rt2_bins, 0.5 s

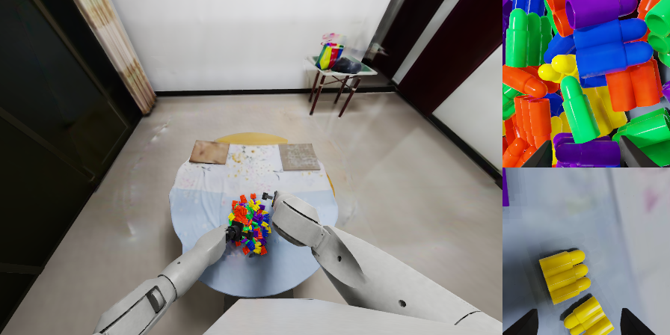R 620 -113 69, 39 0 -92, 89 -27 37, 53. L 442 115 48, 34 -34 -88, -88 20 -42, 42. Base. Camera 160 58 1059, 60 0 -80, 0 -100 0

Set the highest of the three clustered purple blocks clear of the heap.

0 128 128 128 128 128 128 102 128 128 128 128 128 128 164 128 128 128
